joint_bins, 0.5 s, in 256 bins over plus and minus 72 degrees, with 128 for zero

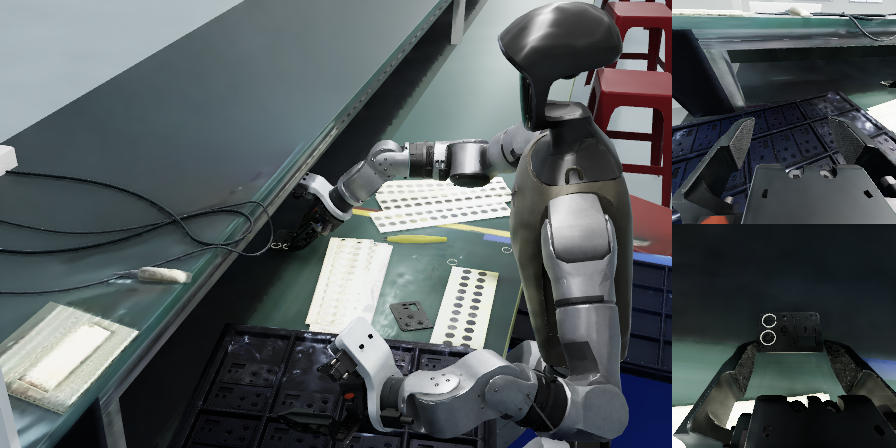R joints -41 -47 16 28 60 45 -11, 395 -273 23, 69 -5 -72, -10 -100 -2, 74. L joints -1 42 42 -18 -27 45 -51, 295 280 152, 88 -36 -31, -37 -93 1, 82. Camera 176 995 764, 10 -87 -49, -99 -12 0

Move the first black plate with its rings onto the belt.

115 135 135 154 118 119 139 210 128 128 128 128 128 128 128 255
